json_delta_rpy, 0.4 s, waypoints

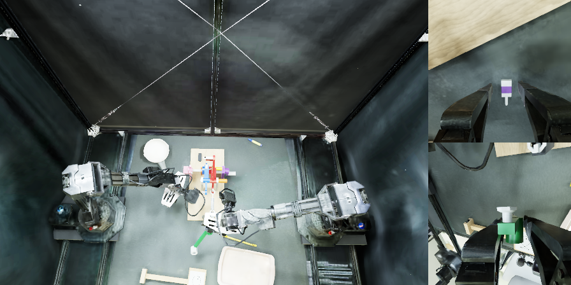R -59 5 158, 0 46 -89, -14 -88 -45, 20. L 109 161 17, 0 -2 -100, -92 39 0, 31. Camera -218 11 1249, 43 -1 -90, 2 -100 2

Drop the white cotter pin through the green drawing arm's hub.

{"right": {"position": {"x": -0.2, "y": -0.1, "z": 0.0}, "rotation": {"roll": 0.0, "pitch": 0.0, "yaw": -0.1}, "grip": 0.00}, "left": {"position": {"x": 0.7, "y": 6.0, "z": -6.9}, "rotation": {"roll": 0.5, "pitch": 0.2, "yaw": 0.3}, "grip": 0.53}}
